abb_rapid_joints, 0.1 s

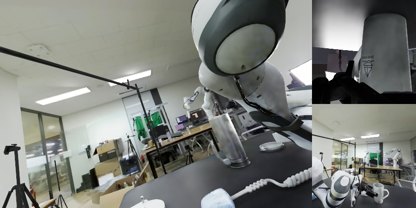R joints 59 86 -53 -125 29 198 70, 624 -173 80, 57 -68 -46, 77 63 1, 89. Camera 21 411 263, 98 -3 21, 5 -94 -34
MoveAbsJ [58.7,85.7,-52.9,-125.4,29.1,198.2,69.9], vmax, fine, tool0;
g_MoveTo 88.6;

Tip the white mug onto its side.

MoveAbsJ [54.2,86.7,-52.6,-121.1,27.4,199.1,68.9], vmax, fine, tool0;
